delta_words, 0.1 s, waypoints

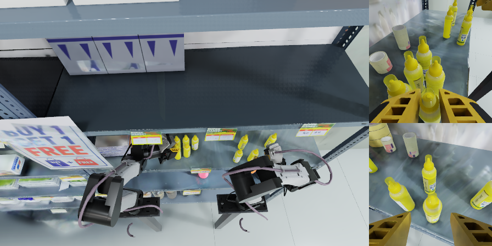R 321 861 359, -33 50 80, 93 2 38, 45. L -45 876 411, 87 35 35, 38 -1 -93, 20. Camera 984, -1 85 52, 100 1 0

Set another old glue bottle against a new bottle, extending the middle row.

R left 2 down 3 away 6 tipaway 0 open 1 L down 1 tipaway 0 close 13
